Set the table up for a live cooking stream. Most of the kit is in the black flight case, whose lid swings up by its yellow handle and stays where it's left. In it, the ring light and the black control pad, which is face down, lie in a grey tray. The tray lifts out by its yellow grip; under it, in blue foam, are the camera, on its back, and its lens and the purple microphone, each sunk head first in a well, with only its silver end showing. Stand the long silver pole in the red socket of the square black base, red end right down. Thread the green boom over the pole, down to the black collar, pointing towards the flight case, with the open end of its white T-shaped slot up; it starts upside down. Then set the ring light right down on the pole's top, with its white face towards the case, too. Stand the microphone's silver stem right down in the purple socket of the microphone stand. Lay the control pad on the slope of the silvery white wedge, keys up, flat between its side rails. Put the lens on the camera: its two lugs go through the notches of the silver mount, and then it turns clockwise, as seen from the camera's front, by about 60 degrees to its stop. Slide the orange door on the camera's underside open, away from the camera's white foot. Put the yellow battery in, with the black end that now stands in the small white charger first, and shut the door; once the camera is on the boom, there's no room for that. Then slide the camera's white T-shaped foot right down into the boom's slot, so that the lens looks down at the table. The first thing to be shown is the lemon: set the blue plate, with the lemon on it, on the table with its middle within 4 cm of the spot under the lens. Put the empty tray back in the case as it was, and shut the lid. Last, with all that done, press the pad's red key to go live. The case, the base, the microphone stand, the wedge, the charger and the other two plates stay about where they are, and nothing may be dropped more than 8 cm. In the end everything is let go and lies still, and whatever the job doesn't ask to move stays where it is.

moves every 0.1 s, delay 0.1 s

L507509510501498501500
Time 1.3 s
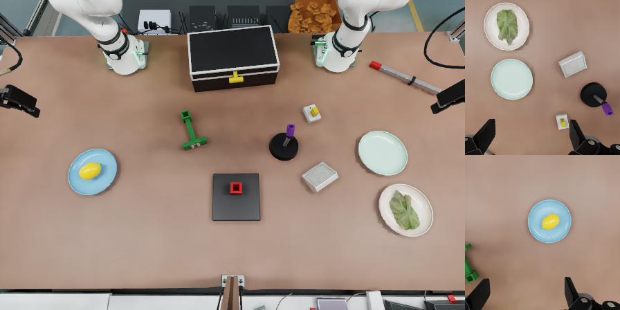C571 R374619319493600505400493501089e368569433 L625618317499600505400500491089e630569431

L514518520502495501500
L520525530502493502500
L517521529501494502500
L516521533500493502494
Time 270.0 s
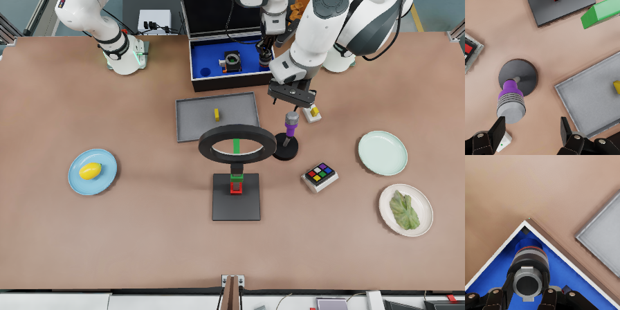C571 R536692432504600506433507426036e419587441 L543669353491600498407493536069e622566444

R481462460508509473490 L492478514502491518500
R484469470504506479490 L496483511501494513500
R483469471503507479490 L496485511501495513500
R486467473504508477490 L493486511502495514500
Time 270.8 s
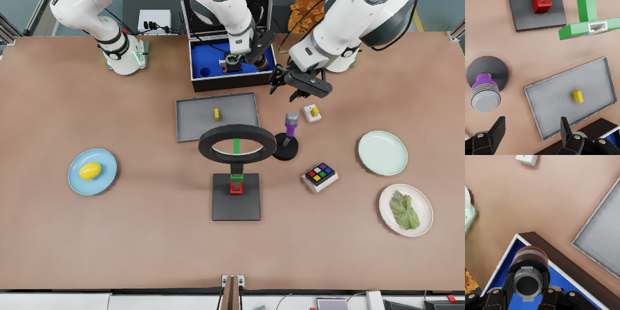C571 R526682417537590521431542441036e400574440 L539661357466594498408468521069e629565452

R488467464500509481490 L494489509502498512507
R487465462501510479490 L492487511502498515507
R491469468499508483490 L493488510502499513507
R486468462499509483490 L493488511502498516500
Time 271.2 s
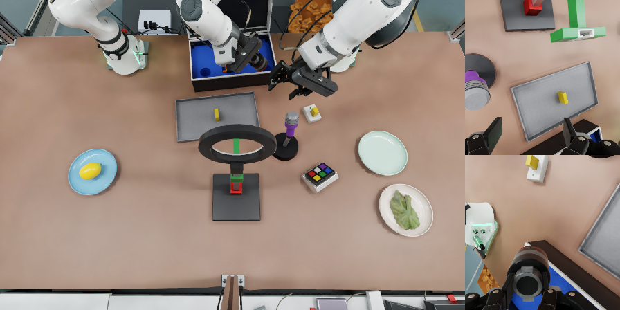C571 R522677410554580525436559451036e393572441 L537659358455589498412456516076e632565454

R485466460501511481490 L491486511502498520500
R488470468499509484490 L492488510501499516500
R483469465500509484490 L494489510501500516500
R481466463502510482490 L492488511502500517500
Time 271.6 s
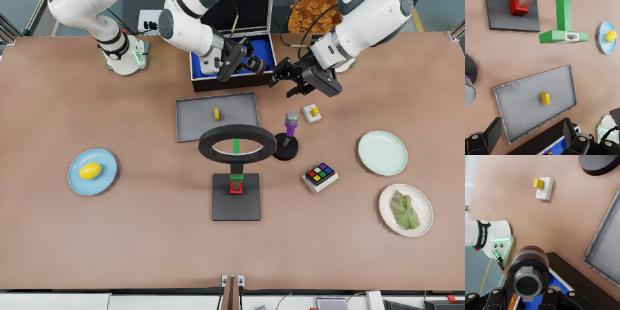C571 R518672401570568523442572461036e389570443 L536657359440580498420441511076e636566456

R485469470501508485490 L492489509501500514500
R481468464502508484490 L493490508501500513500
R480466461503510482490 L492489508501500513500
R484470468501508485490 L493489507501501511500
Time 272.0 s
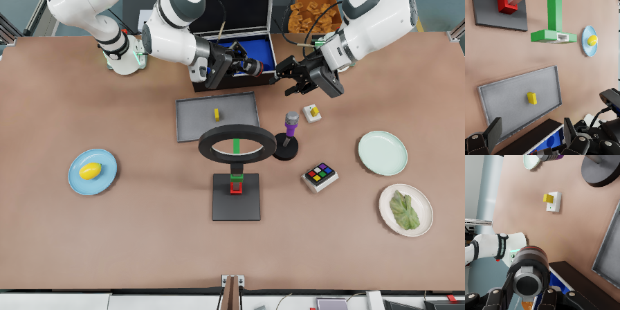C571 R514666393581554522453583472036e385569443 L534655360430572498428431508076e639566457

R480470465502509484490 L493489507500501512500
R478468463503510483490 L493488507501501514500
R482472470502508486490 L493489508500501512500
R479471466502509485490 L493489508501502513500
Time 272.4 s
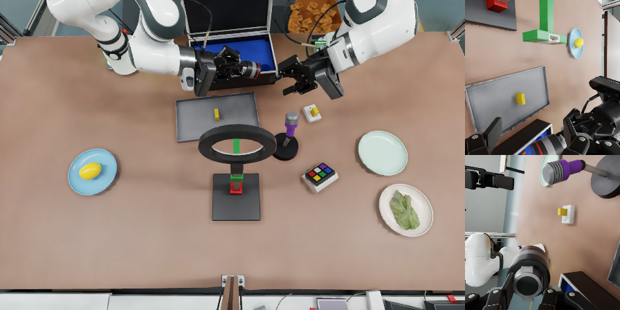C571 R510660385590539519465592482036e383568442 L534655361423564498436423506076e640566456

R478469463504511483490 L492487509501502516500
R482474470502509486490 L492487509501502513500
R478474467503510485490 L493486510501502515500
R477472464504511484490 L491484510501502517500
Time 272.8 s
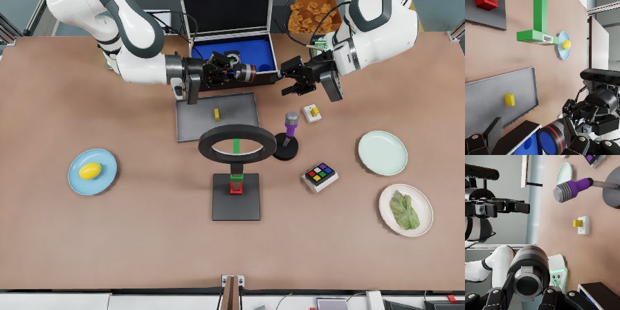C571 R506655378596525515476597490036e381568441 L533654361417556498444418505076e642566455

R482476471502509487490 L492484510501503515500
R479476467503510486490 L492485510501503516500
R478475464504511484490 L491483509501502518500
R483480470503509487490 L492484508500502515500
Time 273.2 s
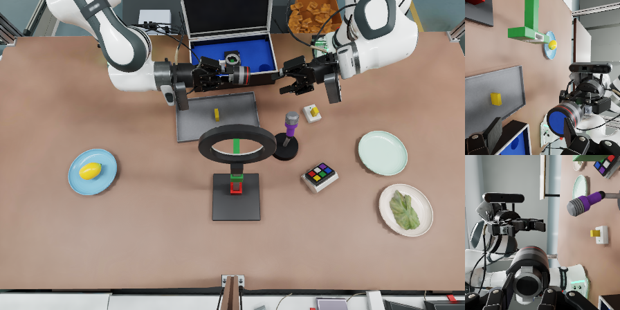C571 R501649371599509508491600499036e380568440 L532653362411545498455411503076e643566455

R487489478500506493490 L492485507500502516500
R494496486498504497490 L491484507501502518500
R498497490498503499490 L490484506501501521500
R499497492497503500490 L491486505501501521500
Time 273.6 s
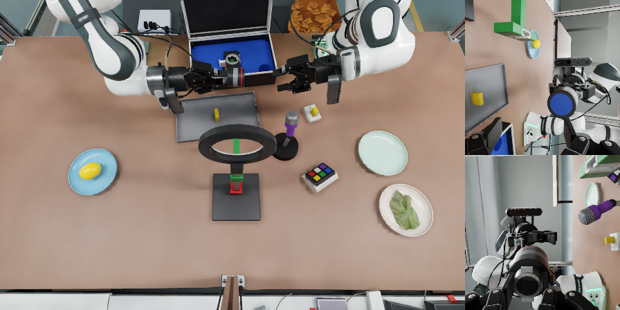C571 R497646366600500504500600502036e379568439 L532650364405531498469405501076e644567453

R499497492497503500490 L490488503501501520500
R499498492498503500490 L488489501501501520500e481498481
R499499494 L481490499500501518500e474498479
R500500496 L475492498500500515500
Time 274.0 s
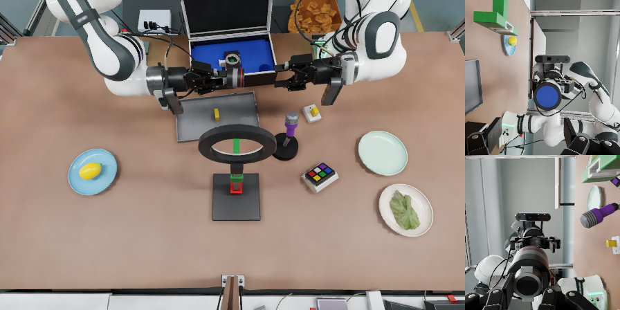C571 R497645365600499502501600501036e379568439 L530647366400509498491400497076e642566450

L473495495499500510500
L473496495498501506500
L474494496497501504500
L476492495497501503500
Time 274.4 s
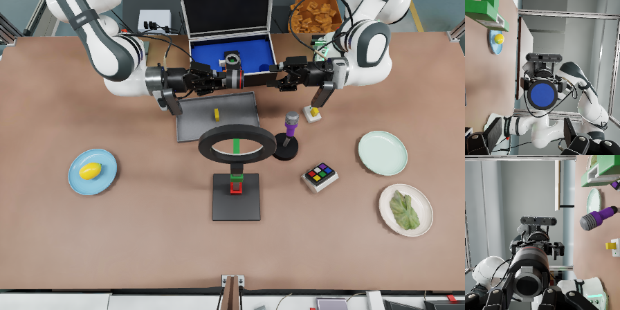C571 R497645364600500501500600501036e379568439 L524648366400503498498400496076e636566447

L478491494497501503500
R500498499 L479492494497501502500
R500498499 L480493494497501502500
R500498499 L480494494497501502500
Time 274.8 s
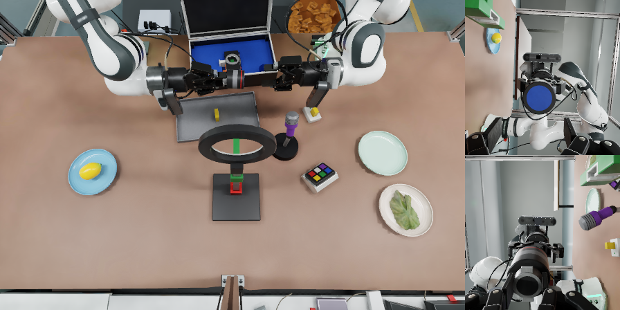C571 R497645364600500501500600500036e379568439 L521647366400502498498400496076e634566445

L481495494497501502500
L484495494497501502500
L486495494497501502500
L488494495497501502500
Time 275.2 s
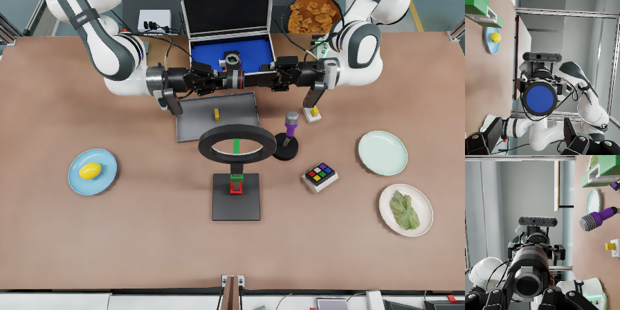C571 R497645364600500501500600500036e379568439 L519647366400502498498400496076e633566445

L489493495497501502500
L489493496497501502500
L489493496497501502500
L491495496
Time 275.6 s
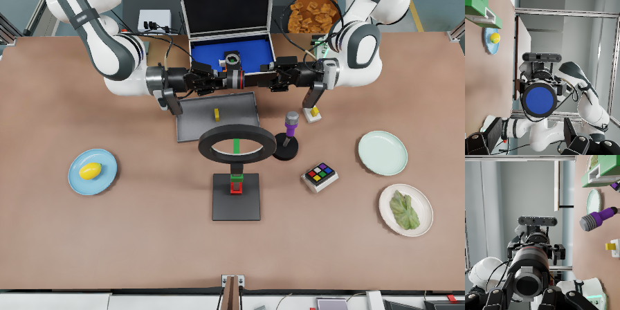C571 R497645364600500501500600500036e379568439 L518647366400501498499400497076e632566444

L494498497
L498500497
L500500498
L502499499
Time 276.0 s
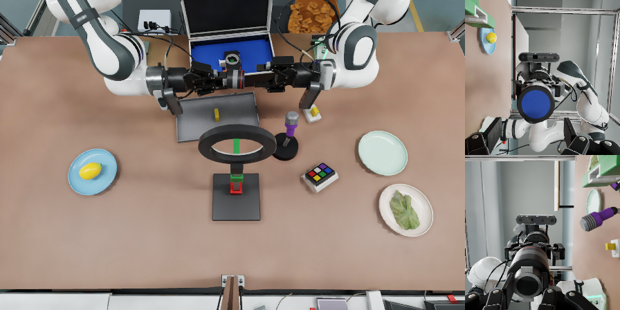C571 R497645364600500501500600500036e379568439 L516646365400500499500400498076e630566443

L502498500
L502498501
L501498502
L501498502
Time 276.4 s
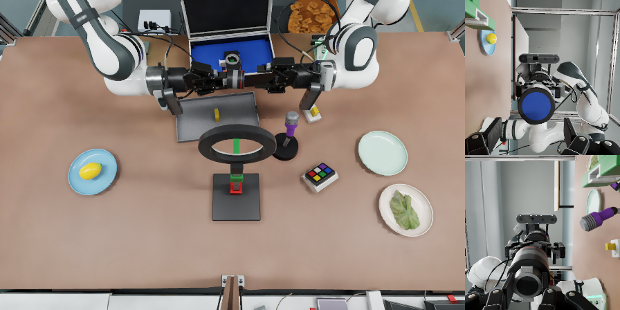C571 R497645364600500501500600500036e379568439 L516646365400500499500400498076e630566443

L501498502
L501498502
L501498502
L501498502
L492498497500504500500
L483498492500509500500
L478500490500510499500
L475507489501510497500
L476513491502507496500
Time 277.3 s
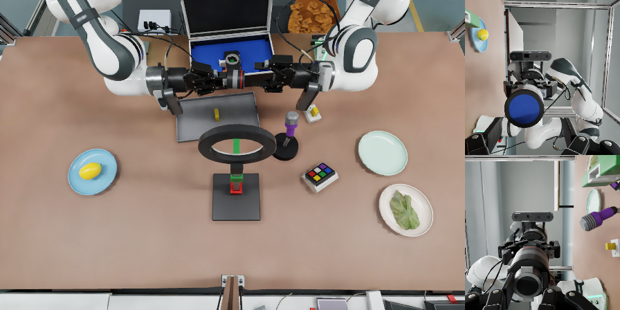C571 R497645364600500501500600500036e379568439 L513642364400497503503400500076e627567441

L478514496502506496500
L480513499502504496500
L482510500503503497500
L482508499503502497500
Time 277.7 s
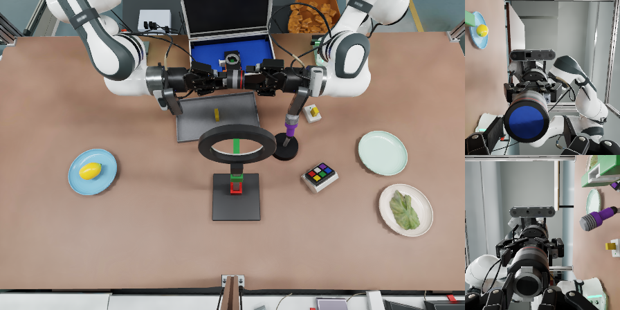C571 R497645364600500501500600500036e379568439 L507644363400498507502400501076e621567438

L483507498503501497500
L484508497503501497500
L484509496503500497500
L484510495503500497500
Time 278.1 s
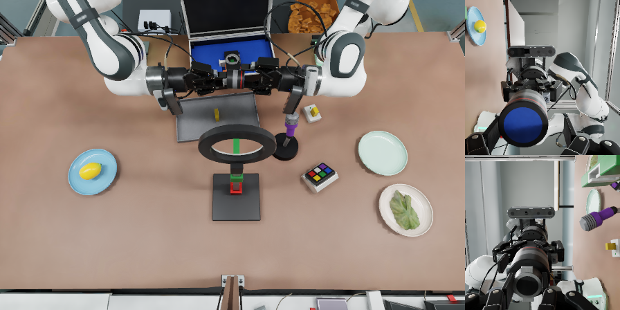C571 R497645364600500501500600500036e379568439 L504643364400498509502400501076e620568438

L484510494503500497500
L485510494503499497500
L488510494503499497500
L491510495503499497500
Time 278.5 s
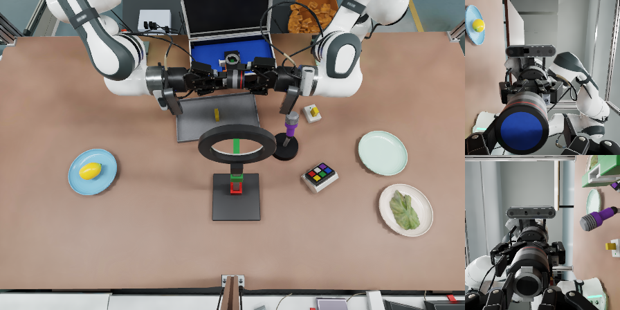C571 R497645364600500501500600500036e379568439 L501643364400498509502400501076e618568437

L493510495503499497500
L494510494503499497500
L494510494503500497500
L494510494503500497500
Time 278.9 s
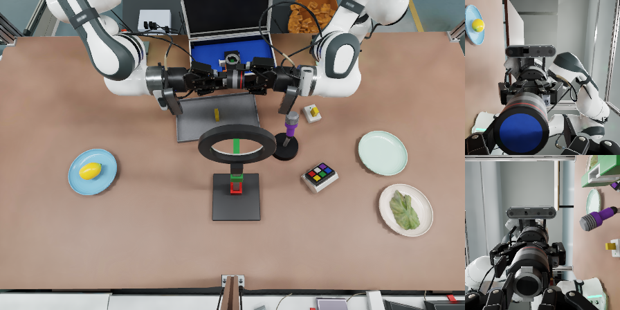C571 R497645364600500501500600500036e379568439 L501643364400498509502400500076e617568437

L494509495502500497500
L496507496
L498504497
hold
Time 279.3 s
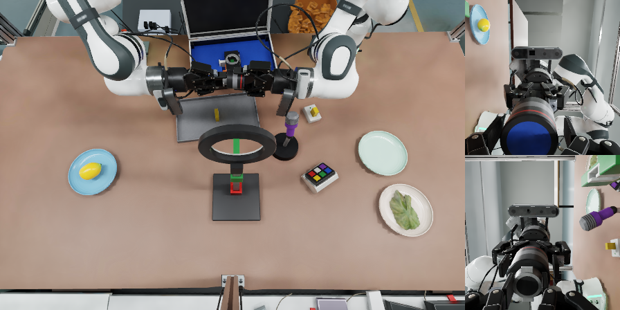C571 R497645364600500501500600501036e379568439 L499646363400500509499400499076e615569436

L502499499
L503498500
L503498500
L502498501
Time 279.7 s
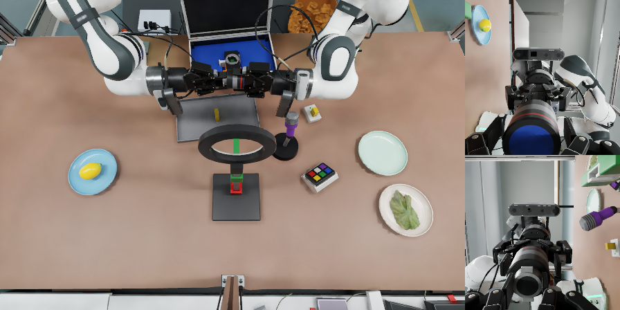C571 R497645364600500501500600501036e379568439 L499646363400501509499400498076e615569436

L502498502
L501498502
L501498502
L501498502
L501498502
L501498502500500500460
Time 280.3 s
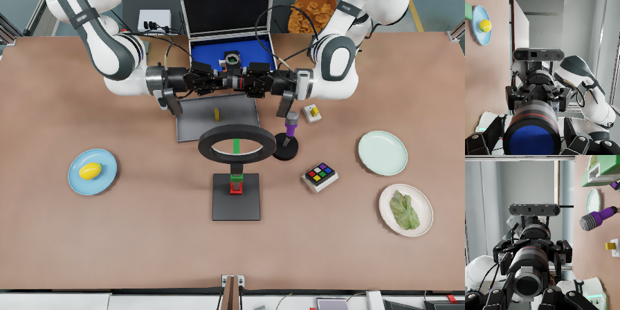C571 R497645364600500501500600500036e379568439 L499646362400501509499400498076e615569436

L502498502500500500460
L502498502500500500460
L502499502500500500460
L502499502500500500460
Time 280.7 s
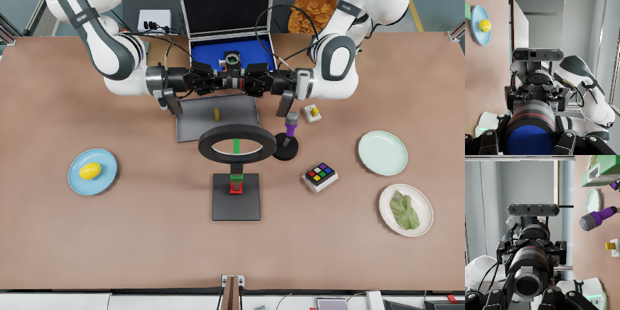C571 R497645364600500501500600500036e379568439 L499646362400501509499400498057e615569436

L502500502500500500460
L502500502500500500460
L501500501
hold
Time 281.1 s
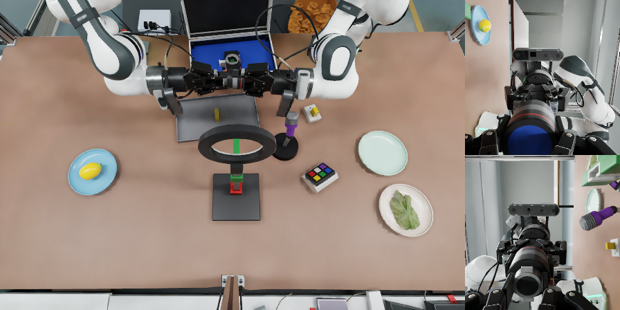C571 R497645364600500501500600501036e379568439 L499646363400501509499400498057e615569436

hold
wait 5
R499500499500500500518
R499500499500500500518
R499500499500500500518
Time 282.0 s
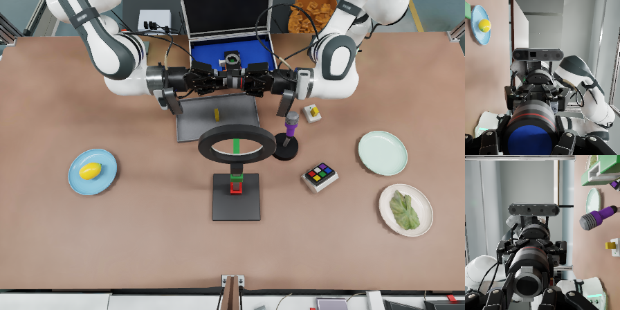C571 R497645364600500501500600501040e379568439 L499646363400501509499400498057e615569436

R499500499500500500511
L500498500
L500497499
R500502501 L500497499
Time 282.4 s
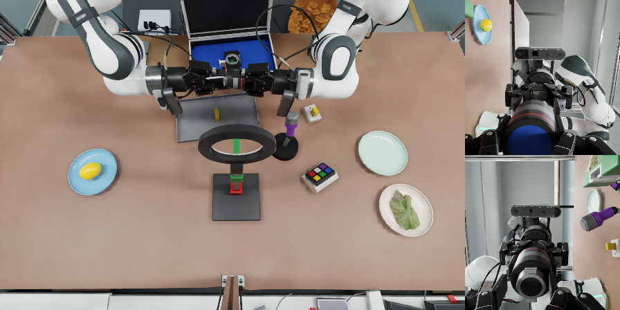C571 R497645364600500501500600500054e379568439 L499646363400501509499400498057e615569436

R500502501 L500498499
hold
hold
hold
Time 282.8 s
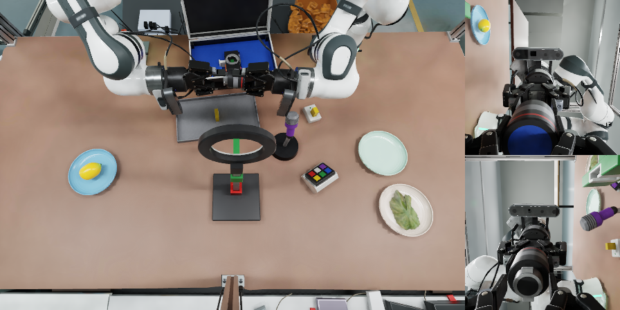C571 R497645364600500501500600500054e379568439 L499645363400500509499400498057e616569436

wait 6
R486500499 L504501499
R471500499 L509501499
R465499499 L512500499
R457496500 L514499500
R453494503 L516499503501500500490
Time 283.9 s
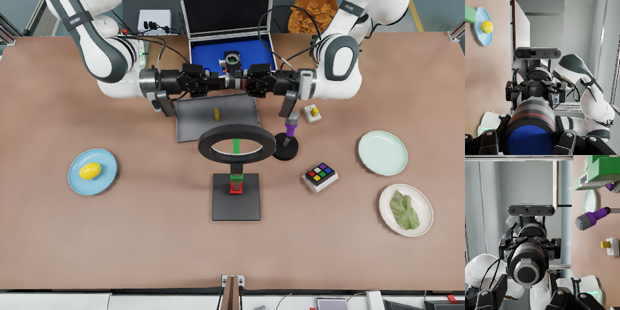C571 R490647363600501501499600501054e377568440 L501646362400502509498400499057e616569436

R458493505 L515498505
R471492505 L510501512503499493490
R485492506 L505503517505498487490
R495493506 L501504522507497482490
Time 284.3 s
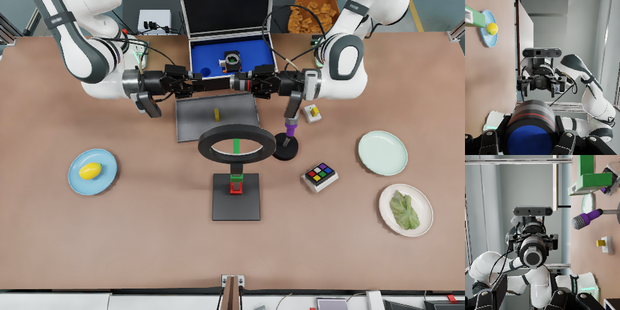C571 R478646363600500501500600501054e374567443 L505649361401509508491400499057e620568438

R499495505 L498501527507496481490
R500495504 L497502529508496480490
R500496503 L498504529508496480490
R500496503 L498507528508497479490
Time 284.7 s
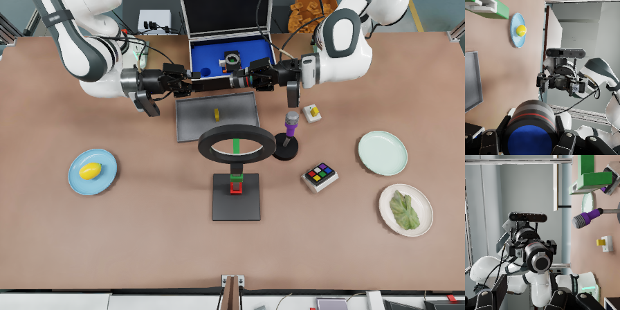C571 R478646363600500501500600501054e373567444 L504650367405531505469405493057e627566444

R500497503 L498509527508497479490
R500498502 L497510526508496480490
R501499502 L496510526508495481490
L496511526507495481490
